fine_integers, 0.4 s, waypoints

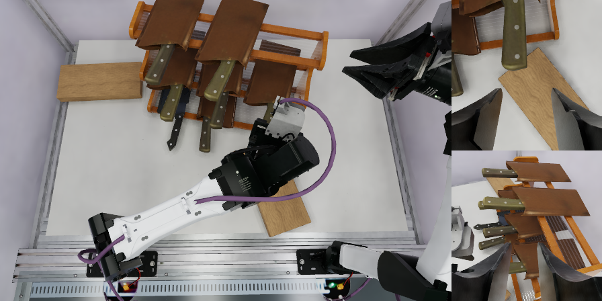R 345 -213 482, 50 87 -5, 86 -49 12, 30. L 281 -104 251, 77 -27 -58, -34 -94 -1, 53. Camera 56 15 885, 31 -2 -95, -1 -100 1
34451,-21264,48155,-16010,-10564,-16218,3002,28119,-10363,25086,26228,-4717,13633,5306

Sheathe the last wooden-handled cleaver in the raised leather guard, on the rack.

34450,-21262,48156,-16009,-10564,-16216,2996,27232,-8860,23895,26846,-5006,13682,5406
